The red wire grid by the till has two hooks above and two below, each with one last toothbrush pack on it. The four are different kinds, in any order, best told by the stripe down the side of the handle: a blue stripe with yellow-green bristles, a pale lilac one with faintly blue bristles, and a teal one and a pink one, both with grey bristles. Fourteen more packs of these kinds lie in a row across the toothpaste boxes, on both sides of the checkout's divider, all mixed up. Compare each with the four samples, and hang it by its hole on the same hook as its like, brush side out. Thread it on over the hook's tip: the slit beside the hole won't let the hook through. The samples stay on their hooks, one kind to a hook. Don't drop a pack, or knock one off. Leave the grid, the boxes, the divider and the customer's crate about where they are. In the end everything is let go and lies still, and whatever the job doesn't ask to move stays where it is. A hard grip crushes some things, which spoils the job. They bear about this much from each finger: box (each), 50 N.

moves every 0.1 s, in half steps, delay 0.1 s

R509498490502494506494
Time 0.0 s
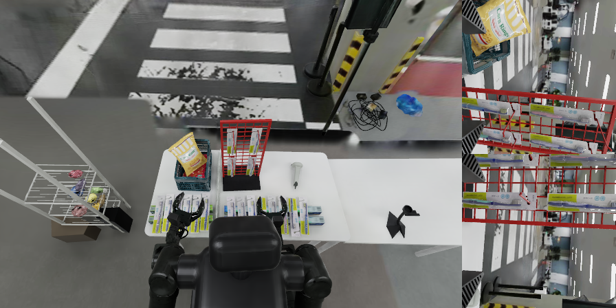C557 R558799380496504600600497504107e569770233 L458787376532502595595494468106e439766229

R519496481503488512494
R539496456499476526494e604472474
R546492437494464540488e638454466
R528494424476460541488
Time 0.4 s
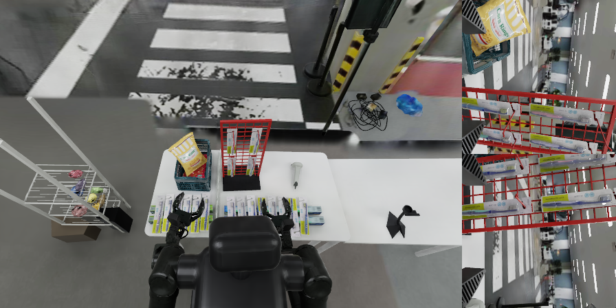C557 R562797374482502598597514517101e580766230 L458787376532502595595494468106e439766229

R511498420460462542488
R476500427446464531488
R458512437439466519488
R431518452436466506488
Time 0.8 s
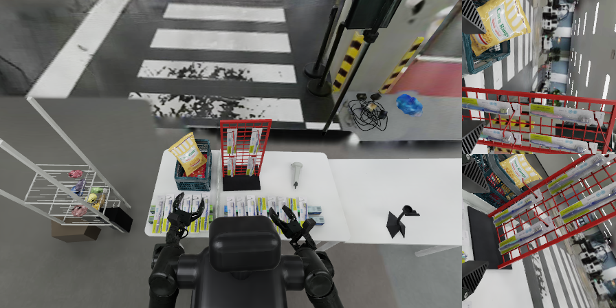C557 R562799360455524586582549529086e604752225 L458787376532502595595494468106e439766229

R424528466436468496488
R423526486445474487488
R428530500453478479488
R431532508459482476488
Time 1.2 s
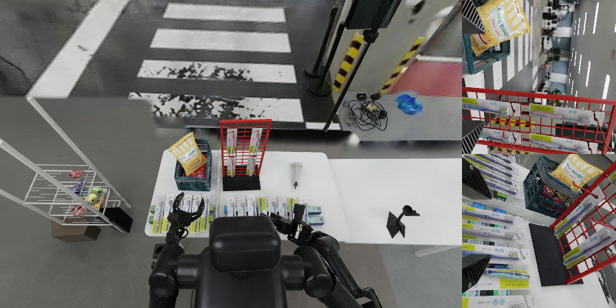C557 R547807352444560557580558518072e620751243 L458787376532502595595494468106e439766229

R439536517465486474488
R441540523470488470488
R440546525468490466488
R436556528468494458488
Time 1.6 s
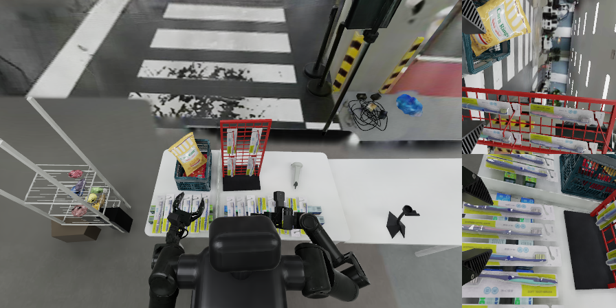C557 R537817353456584532590543510057e616762272 L458787376532502595595494468106e439766229

R436566534469494448488
R442556529475496452488
R458544528484496459488e427482616
R477532519490498471492e471464592
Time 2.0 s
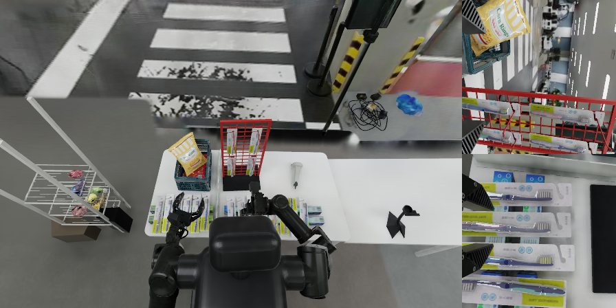C557 R526829358486598512599513506043e597768299 L458787376532502595595494468106e439766229

R491522518495498476500
R497512510499498486500
R498504504
hold
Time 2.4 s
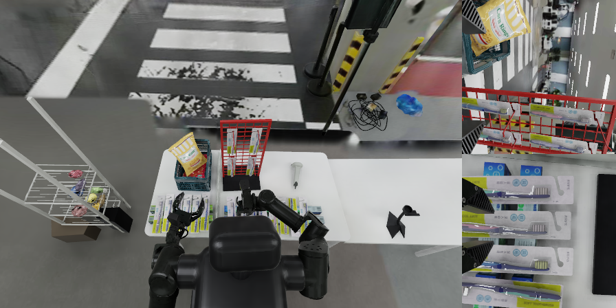C557 R524833360499600509600500506037e592763312 L458787376532502595595494468106e439766229

hold
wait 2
R500518504
R500536508
R502544508
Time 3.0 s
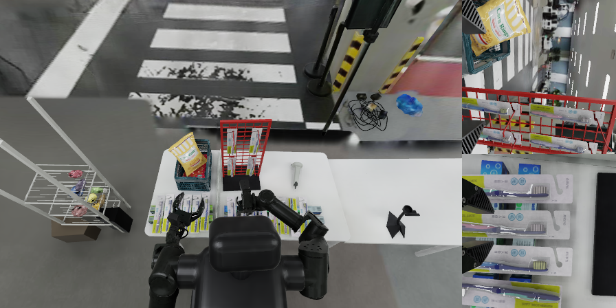C557 R524835361499600509600500506037e592762312 L458787376532502595595494468106e439766229

R502540506e503486518
R502534504e507482520
R508528506
R504520504500500500494
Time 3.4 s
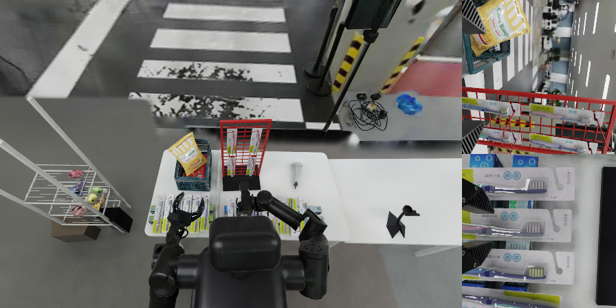C557 R524843362499600509600500507037e592761314 L458787376532502595595494468106e439766229

R502512502500500500494
R500504502500500500488
R498500500500500500488
R498498500500500500488
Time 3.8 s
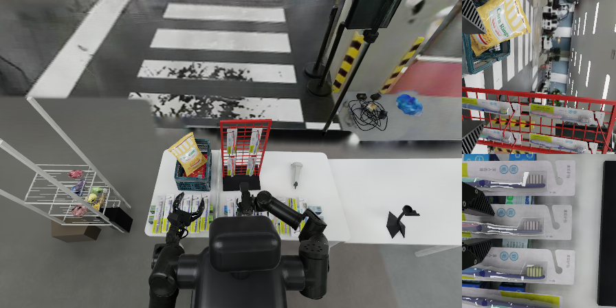C557 R524845362499600509600500506029e592761315 L458787376532502595595494468106e439766229

R498498500500500500488e507488510
R498480500500500500488e513484515
R504464502502498498489
R500452504502500500494
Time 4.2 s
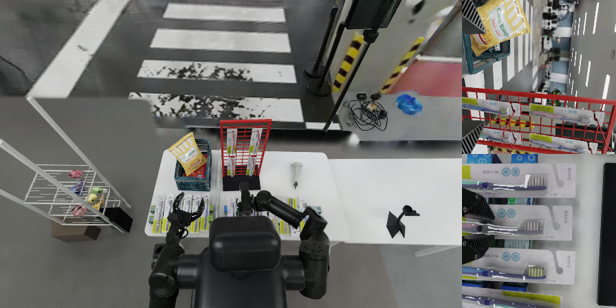C557 R524843362500600508600500507021e593759316 L458787376532502595595494468106e439766229

R498448502500500502494
R500466504500500502494e515480513
R500488504500500500504e509484511
hold
